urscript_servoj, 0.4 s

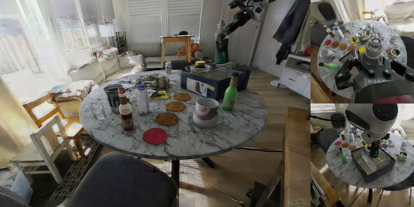R joints -21 12 -26 -113 60 114 72, 544 -315 290, 58 45 -68, 54 -84 -10, 70. Camera 259 574 352, 59 -65 -47, -76 -65 -5
servoj([-0.3708, 0.2057, -0.4475, -1.9756, 1.0405, 1.9872, 1.2509])
rq_move(52)

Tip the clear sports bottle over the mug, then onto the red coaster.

servoj([-0.3020, 0.0651, -0.4356, -2.0641, 0.7814, 1.9219, 1.5120])
rq_move(170)
